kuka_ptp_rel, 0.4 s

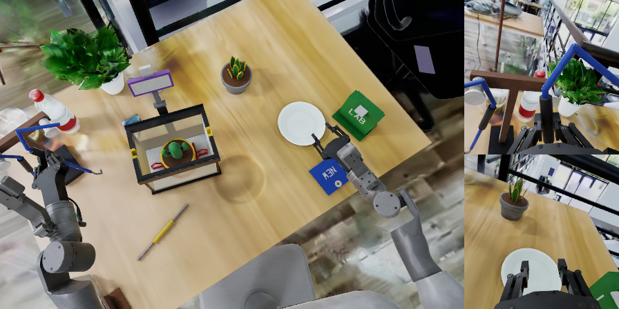R joints -18 28 -4 -100 1 -2 10, 478 -227 147, 92 34 -21, 39 -84 38, 40. L joints 14 27 -21 -117 -57 24 21, 489 460 284, 94 27 -19, 32 -88 35, 16. Camera 177 83 1025, 31 -6 -95, -18 -98 0

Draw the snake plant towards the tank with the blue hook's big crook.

R: PTP_REL {A1 -1.36, A2 -4.05, A3 -5.34, A4 -0.17, A5 -9.89, A6 -3.62, A7 -8.58}
R: GRIP(39.8)
L: PTP_REL {A1 -5.61, A2 4.00, A3 -9.18, A4 -4.38, A5 -23.48, A6 23.40, A7 7.67}
L: GRIP(0.0)
